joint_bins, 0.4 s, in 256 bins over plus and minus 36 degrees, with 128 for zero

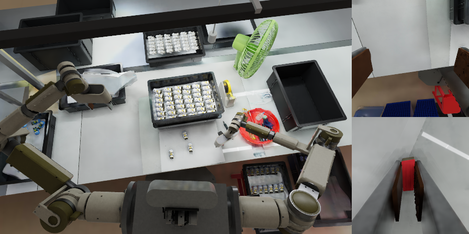R joints -31 51 -94 64 72 25, 376 -268 15, 0 0 -100, 55 -84 0, 10. L joints -27 36 -107 -111 105 -56, 418 379 456, 2 0 -100, 0 -100 0, 84. Camera 40 7 1273, 38 3 -93, 3 -100 -2

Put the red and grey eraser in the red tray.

134 126 122 132 133 130 0 128 128 128 128 128 128 255
